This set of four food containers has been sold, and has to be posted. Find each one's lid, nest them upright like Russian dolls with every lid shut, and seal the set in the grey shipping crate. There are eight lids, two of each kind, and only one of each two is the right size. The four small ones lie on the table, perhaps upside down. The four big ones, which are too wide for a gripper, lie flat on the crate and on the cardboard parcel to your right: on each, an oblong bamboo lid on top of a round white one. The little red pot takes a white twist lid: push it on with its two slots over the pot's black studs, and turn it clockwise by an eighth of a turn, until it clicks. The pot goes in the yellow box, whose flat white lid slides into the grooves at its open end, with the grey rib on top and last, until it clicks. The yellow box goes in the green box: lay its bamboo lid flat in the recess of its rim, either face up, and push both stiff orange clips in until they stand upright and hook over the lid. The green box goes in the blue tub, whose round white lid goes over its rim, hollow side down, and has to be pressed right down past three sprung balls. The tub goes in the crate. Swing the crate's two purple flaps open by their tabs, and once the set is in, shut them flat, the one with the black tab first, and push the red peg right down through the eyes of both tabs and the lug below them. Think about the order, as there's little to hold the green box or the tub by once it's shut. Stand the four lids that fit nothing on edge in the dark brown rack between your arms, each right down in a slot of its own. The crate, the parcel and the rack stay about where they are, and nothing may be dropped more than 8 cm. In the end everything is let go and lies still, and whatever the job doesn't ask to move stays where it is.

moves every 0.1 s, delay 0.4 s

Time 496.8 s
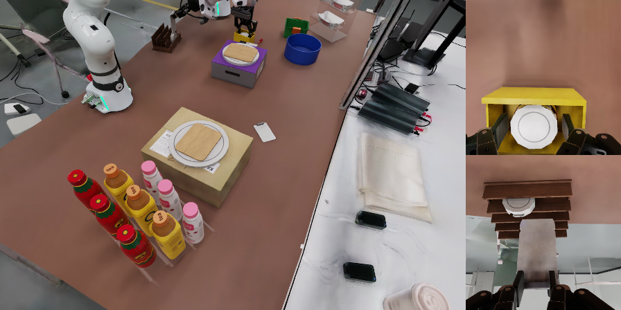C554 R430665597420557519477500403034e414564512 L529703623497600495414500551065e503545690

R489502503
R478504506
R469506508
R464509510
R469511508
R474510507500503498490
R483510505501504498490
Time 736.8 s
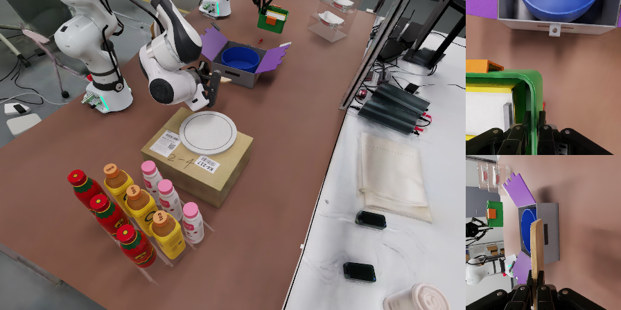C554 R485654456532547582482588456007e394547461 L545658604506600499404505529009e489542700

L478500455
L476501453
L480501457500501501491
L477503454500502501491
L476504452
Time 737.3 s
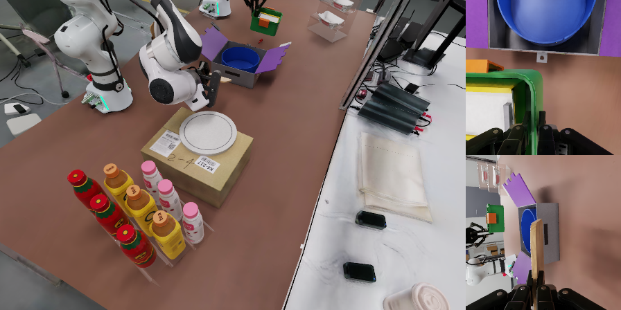C554 R485654456532547582482588456007e394547461 L536657594506600498405506530009e491542697

L479504456
L476505454500502502491
L475506452
L479505456
L476505454500501502491
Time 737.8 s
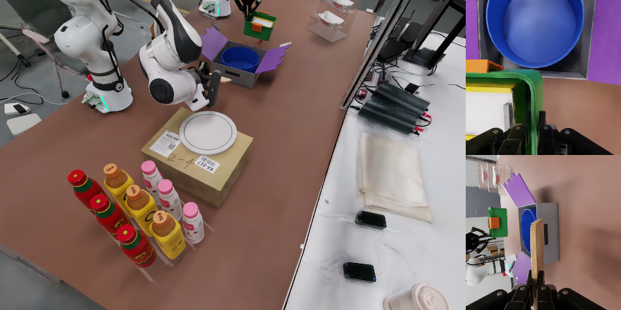C554 R485654456532547582482588456007e394547461 L527658583507600498405507532009e495544691

L474506452500502501491
L478505456
L475506454
L475506453
L478505456500501502491
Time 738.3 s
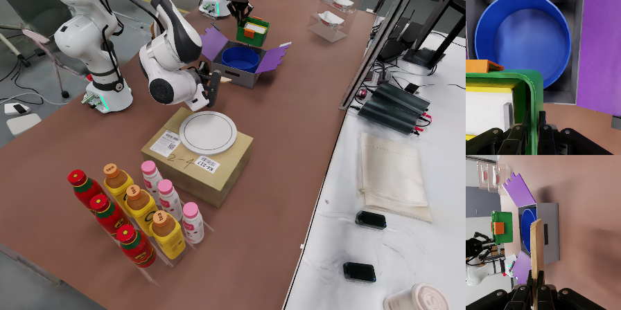C554 R485654456532547582482588456007e394547461 L518661572507600498406507534009e500547683

L481510460
L486514465
L490516470
L493515474
L497513478
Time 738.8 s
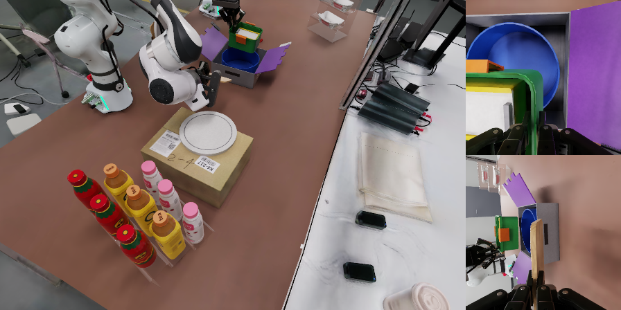C554 R485654456532547582482588456007e394547461 L508663562508600498407508536009e504551675

L500511481
L502510483
L502510483
L502510483
L501511482
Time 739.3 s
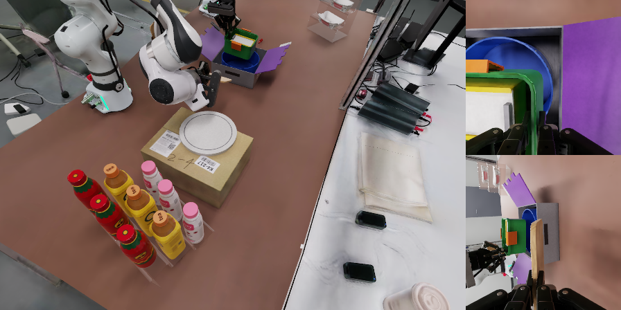C554 R485654456532547582482588456007e394547461 L504668557507600499407507537009e506555669

L500509482
L500507482
L500504482
L500503482
L500502482
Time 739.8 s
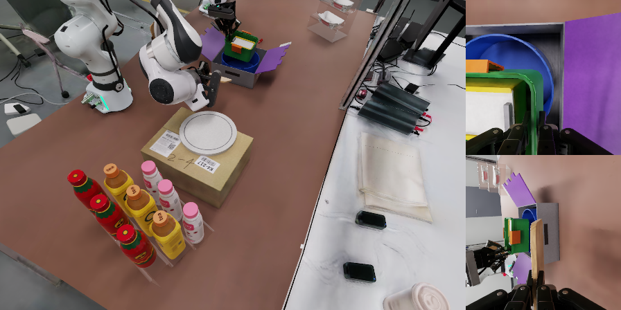C554 R485654456532547582482588456007e394547461 L504671557507600500407506537009e507556667

L500502484
L500503489
L500502494
L499501498
hold
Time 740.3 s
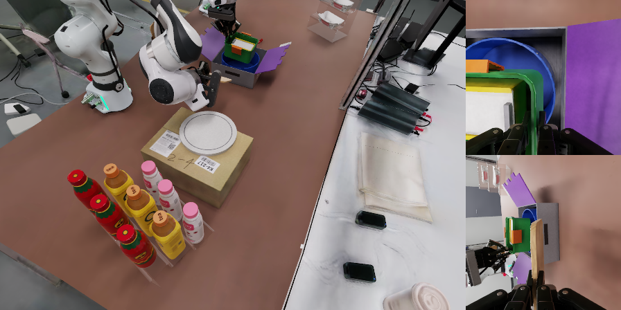C554 R485654456532547582482588456007e394547461 L504672555507600499407507537009e508557666

L499498502
L499497502
L500497502
L500497503
L500498503
